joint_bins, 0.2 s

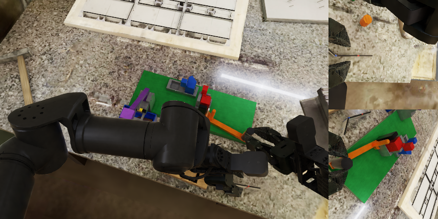R joints -17 -47 23 -122 -43 57 11, 482 -133 93, 52 53 -67, 72 -70 0, 22. L joints -63 24 -81 -111 59 60 -2, 344 -132 51, 7 -57 -82, -99 -11 -1, 29. Camera 168 42 796, 41 12 -90, 27 -96 0

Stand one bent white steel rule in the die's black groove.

128 128 128 128 128 128 128 0 130 128 125 131 124 124 127 76
